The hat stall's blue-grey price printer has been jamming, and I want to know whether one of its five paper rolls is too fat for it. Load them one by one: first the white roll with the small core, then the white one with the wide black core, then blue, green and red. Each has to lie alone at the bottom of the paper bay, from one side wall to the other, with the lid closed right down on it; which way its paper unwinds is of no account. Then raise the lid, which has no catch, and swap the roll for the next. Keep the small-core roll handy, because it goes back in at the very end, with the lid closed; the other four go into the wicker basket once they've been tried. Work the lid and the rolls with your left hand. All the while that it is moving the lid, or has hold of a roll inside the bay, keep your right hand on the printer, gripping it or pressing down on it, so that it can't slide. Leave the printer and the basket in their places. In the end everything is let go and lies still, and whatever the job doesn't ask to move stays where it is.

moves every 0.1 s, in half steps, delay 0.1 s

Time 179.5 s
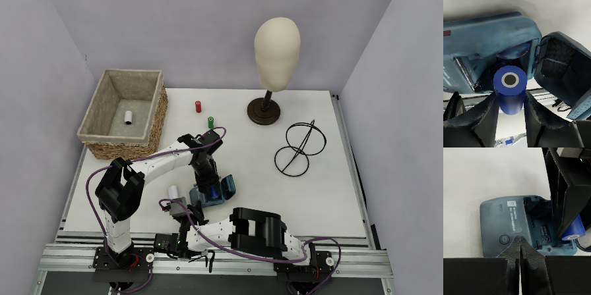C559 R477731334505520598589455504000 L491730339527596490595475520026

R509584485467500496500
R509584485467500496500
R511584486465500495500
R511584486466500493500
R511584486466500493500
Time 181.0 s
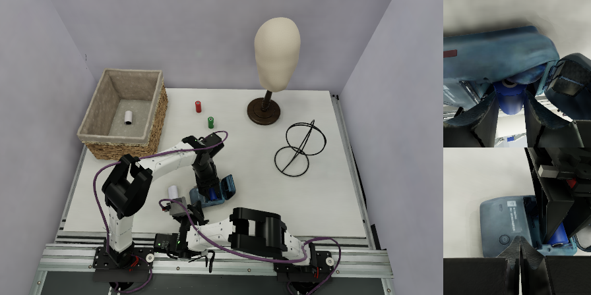C559 R477731334505520598589455504000 L490736339523596485596480521026

R511584486465500495500 L505526503
R511584483466500493500 L503524502
R511584483465500495500 L503518502
R511584483466500493500 L503512502
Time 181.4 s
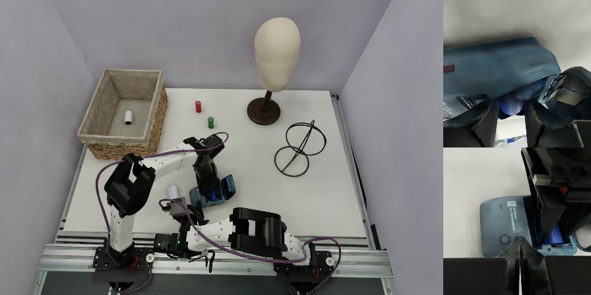C559 R477731334505520598589455504000 L491739339523596485596481521026

R509584485467500496500 L502508501
R509584485467500496500 L502506501
R509584485467500496500 L500506500
R511584486466500493500 L500506500
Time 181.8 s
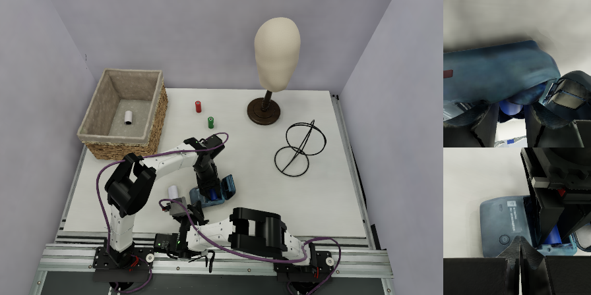C559 R477731334505520598589455504000 L491739340523596486596480521026

R511584486466500493500 L500504500
R511584486465500495500
R511584483466500493500
R511584483466500493500
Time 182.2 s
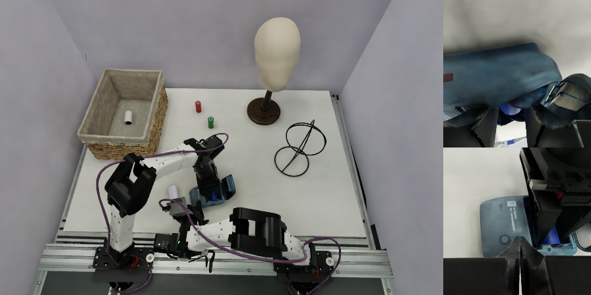C559 R477731334505520598589455504000 L491740340523596486596480521026

R511584483466500493500 L500500500499500502507
R511584486467500496500
R509584485467500496500 L500500500499500502514
R509584485467500496500 L500498500499500502508
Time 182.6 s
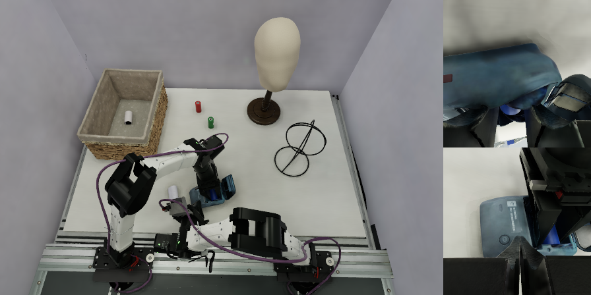C559 R477731334505520598589455504000 L491740340523596486596480521027

R511584486466500493500 L500492500501500503506
R511584486466500493500 L497488501
R511584486466500493500 L495454504
R509584485465500495500 L491422504506500501500
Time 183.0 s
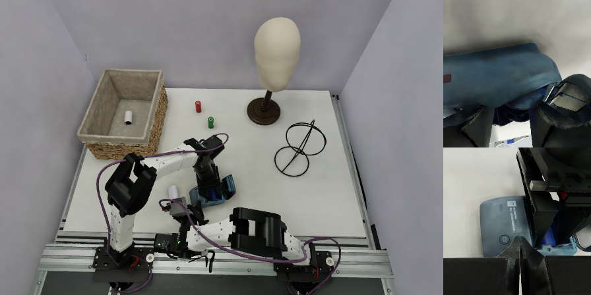C559 R477731334505520598589455504000 L491740339523596485596480521034

R509584485465500495500 L492392514520502503507
R511584483466500493500 L494372525534506502507
R511584483466500493500 L497362536550508503514
R509584485465500495500 L501364540559512503509
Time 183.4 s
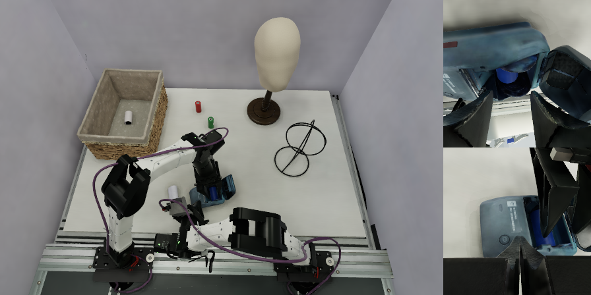C559 R477731334505520598589455504000 L491728342523597493596479519043

R509584485467500496500 L511386535557514507513
R509584485467500496500 L522406533550514510507
R509584485467500496500 L542434535543514510510
R511584486466500493500 L556454535536514510506
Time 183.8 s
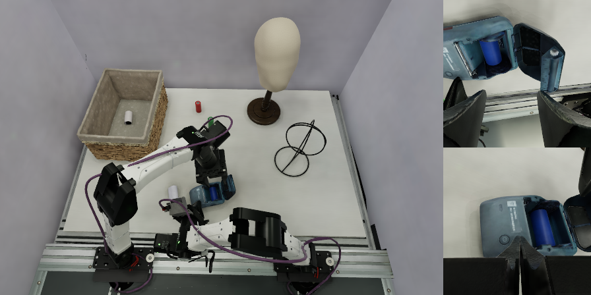C559 R477731334505520598589455504000 L495713346522597513597477507056

R511584486466500493500 L557490530527514514507
R509584485466500493500 L551522524520514517500
R511584483466500493500 L529548518516516519500
R511584483465500495500 L516556517515516518500
